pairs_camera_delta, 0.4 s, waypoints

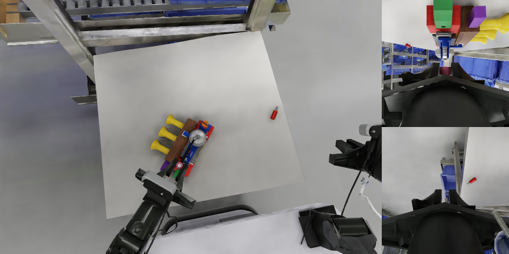R 390 44 614, -5 -32 94, -100 8 -2, 13. L -31 104 640, 45 -66 60, -88 -46 14, 18. Camera 750, 1 -27 -96

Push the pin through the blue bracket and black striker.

R: grip=-1 | L: position x=+2 y=+4 z=+12 rotation rx=+0.1 ry=+0.7 rz=+0.3 grip=-18
